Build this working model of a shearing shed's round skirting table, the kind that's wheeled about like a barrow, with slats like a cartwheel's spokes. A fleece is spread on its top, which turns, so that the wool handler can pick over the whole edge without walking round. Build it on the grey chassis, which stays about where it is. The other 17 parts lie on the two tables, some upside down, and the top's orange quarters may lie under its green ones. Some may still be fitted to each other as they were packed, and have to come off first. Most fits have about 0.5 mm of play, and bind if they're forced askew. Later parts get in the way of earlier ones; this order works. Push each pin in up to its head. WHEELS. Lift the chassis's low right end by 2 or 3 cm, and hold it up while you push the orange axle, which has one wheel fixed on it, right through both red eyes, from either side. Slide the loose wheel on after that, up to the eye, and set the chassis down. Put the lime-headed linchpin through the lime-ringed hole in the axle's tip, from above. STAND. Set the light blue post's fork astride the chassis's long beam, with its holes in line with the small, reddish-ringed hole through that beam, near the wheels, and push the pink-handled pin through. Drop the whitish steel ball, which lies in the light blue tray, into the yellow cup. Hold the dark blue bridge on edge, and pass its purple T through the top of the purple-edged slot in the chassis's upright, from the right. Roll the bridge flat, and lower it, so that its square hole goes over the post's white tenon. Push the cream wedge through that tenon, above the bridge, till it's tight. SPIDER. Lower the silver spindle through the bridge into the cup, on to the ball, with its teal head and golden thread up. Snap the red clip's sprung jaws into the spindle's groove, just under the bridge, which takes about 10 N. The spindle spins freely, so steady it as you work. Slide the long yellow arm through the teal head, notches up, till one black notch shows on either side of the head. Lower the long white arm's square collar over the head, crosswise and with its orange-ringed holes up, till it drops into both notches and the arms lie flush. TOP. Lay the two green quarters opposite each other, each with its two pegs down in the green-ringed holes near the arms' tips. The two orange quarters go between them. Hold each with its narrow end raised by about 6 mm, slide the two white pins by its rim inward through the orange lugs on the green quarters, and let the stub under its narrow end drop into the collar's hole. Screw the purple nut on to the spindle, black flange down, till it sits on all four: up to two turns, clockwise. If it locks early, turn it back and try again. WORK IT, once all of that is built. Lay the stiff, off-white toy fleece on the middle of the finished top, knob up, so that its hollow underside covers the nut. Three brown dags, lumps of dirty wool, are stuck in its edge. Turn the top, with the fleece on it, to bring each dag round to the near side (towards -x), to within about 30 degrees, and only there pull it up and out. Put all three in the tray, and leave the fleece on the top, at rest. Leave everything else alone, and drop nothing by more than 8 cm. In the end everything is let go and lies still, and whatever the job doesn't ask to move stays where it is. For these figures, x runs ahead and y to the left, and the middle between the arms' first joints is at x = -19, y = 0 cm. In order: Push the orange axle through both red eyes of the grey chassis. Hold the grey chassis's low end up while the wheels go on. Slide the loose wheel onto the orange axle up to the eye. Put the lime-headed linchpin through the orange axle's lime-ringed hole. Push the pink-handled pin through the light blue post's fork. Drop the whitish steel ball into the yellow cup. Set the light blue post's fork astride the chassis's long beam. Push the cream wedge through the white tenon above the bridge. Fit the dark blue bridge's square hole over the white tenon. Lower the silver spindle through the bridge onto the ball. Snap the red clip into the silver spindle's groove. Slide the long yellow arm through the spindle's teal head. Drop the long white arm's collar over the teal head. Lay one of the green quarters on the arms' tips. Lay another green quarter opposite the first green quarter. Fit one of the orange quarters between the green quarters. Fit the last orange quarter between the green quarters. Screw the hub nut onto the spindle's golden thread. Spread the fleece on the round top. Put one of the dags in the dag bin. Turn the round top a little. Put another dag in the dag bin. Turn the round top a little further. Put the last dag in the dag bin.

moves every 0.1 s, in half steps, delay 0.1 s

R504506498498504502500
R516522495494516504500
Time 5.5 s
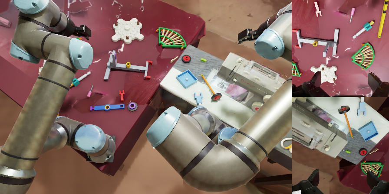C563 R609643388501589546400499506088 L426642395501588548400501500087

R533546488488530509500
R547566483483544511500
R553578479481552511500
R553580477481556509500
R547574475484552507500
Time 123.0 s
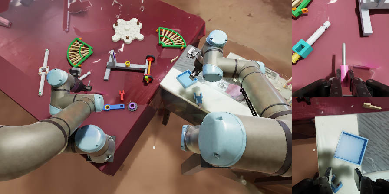C563 R568711389496599514569493572046 L410729381506593537599500485015

R541554419503572510500
R534552426502566508500
R526550434502560508500
R519546443502552506500
R515542453502544506500
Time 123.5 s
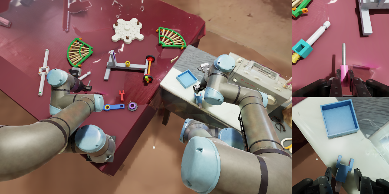C563 R576722372498598518596497526046 L410729381506593537599500485015

R510536463502536506500
R506528474500526504500
R503518484500516504500
R502508492500506502500
R500504498
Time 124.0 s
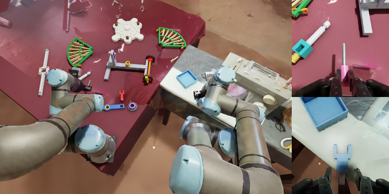C563 R578728365499598520600500504046 L410729381506593537599500485015

R498504498
R500504498
hold
hold
hold
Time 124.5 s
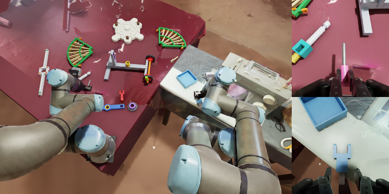C563 R578728365499598520600500504046 L410729381506593537599500485015

hold
R498510502
R498520504498500498500
R498528506
R500530508
R500532508498500498500
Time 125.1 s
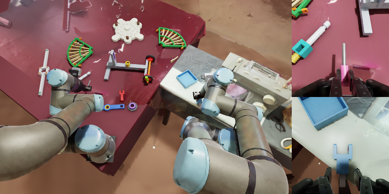C563 R578732366500598519600500504046 L410729381506593537599500485015

R500532508
R500532506
R500532506
R500528506498500500500
R500526506
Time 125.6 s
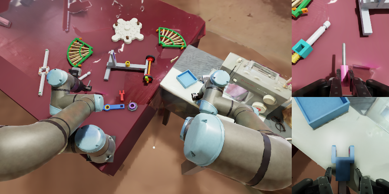C563 R578739367500598518600499504046 L410729381506593537599500485015

R500522504
R500516504
R500510502
R502504502
hold
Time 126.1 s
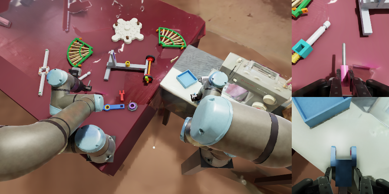C563 R578743368500599517600499504046 L410729381506593537599500485015

R500500500500500500460
R500500502500500500460
R500500500500500500460
R500498500500500500471
R500498500500500500471
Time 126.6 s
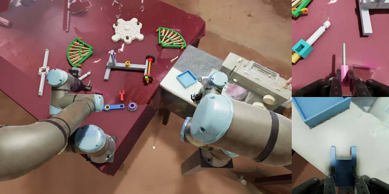C563 R578743368500599517600499504029 L410729381506593537599500485015

R500500500500500500471
hold
hold
hold
hold
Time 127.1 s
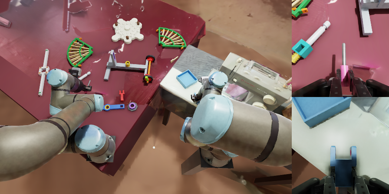C563 R578743368500599517600499504029 L410729381506593537599500485015

R500492500
R500486500
R502476502
R500470502
R500466502
R500466500
